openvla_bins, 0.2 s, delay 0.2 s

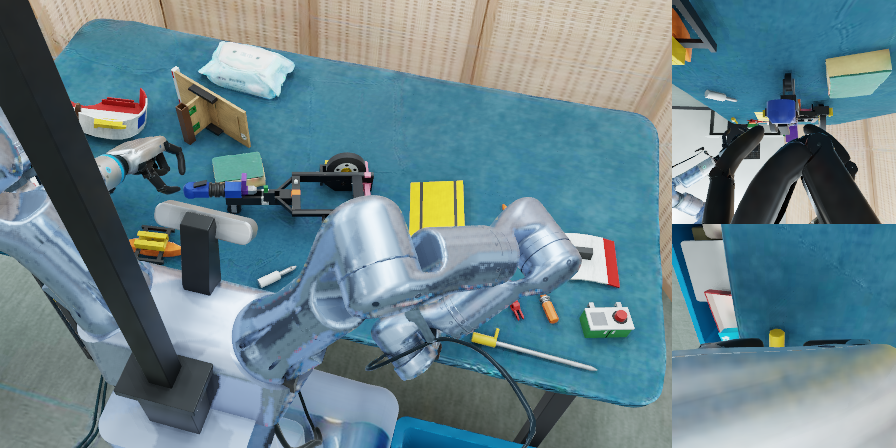R 223 153 1137, 14 71 69, 25 -70 67, 31, tips -8 96 116, -25 121 141, -25 80 84, -39 82 69, -57 80 62. L -292 -82 1254, 83 39 41, 9 -80 59, 35, tips 28 92 117, 56 120 141, 46 80 85, 53 84 62, 67 80 48. Camera 1058, 1 -59 -80

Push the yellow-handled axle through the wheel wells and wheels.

131 132 128 128 131 126 92 128 128 128 128 128 128 128 128 128 128 128 128 128 128 128 128 128 128 128 128 128 102 128 128 128 128 128 128 128 128 128 128 128 128 128 128 128
